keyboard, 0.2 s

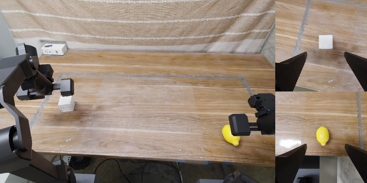R 362 468 292, 4 90 44, 100 -4 -2, 86. L -336 478 452, -7 90 43, 99 1 14, 86. Camera 614, -1 71 70, 100 1 0

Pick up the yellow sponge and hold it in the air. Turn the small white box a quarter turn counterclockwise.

R> d3 f19 s11 k2 q1 j2 L> d1 f6 w2 k1 l1
